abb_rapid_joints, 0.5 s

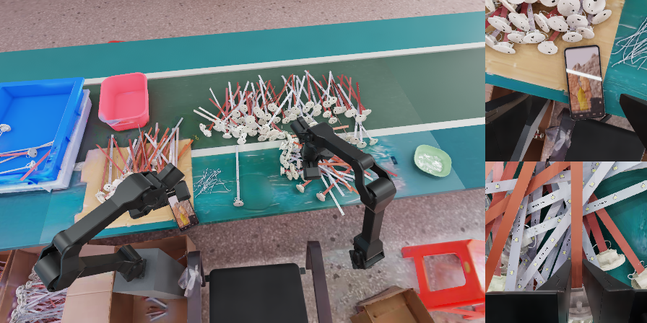R joints 25 115 92 -64 9 115, 366 -256 67, 11 -12 -99, -99 0 -12, 8. L joints -44 71 65 -76 -15 -63, 188 279 158, 28 9 -96, 35 -94 2, 85. Camera -140 21 976, 50 -1 -87, -4 -100 -1
T_ROB_R: MoveAbsJ [25.1,114.5,91.7,-64.0,8.9,115.3], vmax, fine, tool0;
T_ROB_R: g_MoveTo 7.6;
T_ROB_L: MoveAbsJ [-43.5,71.2,65.3,-75.6,-14.5,-62.8], vmax, fine, tool0;
T_ROB_L: g_MoveTo 85.3;

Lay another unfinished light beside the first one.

T_ROB_R: MoveAbsJ [27.5,117.6,108.5,-81.5,14.3,118.0], vmax, fine, tool0;
T_ROB_R: g_MoveTo 0.0;
T_ROB_L: g_MoveTo 86.0;
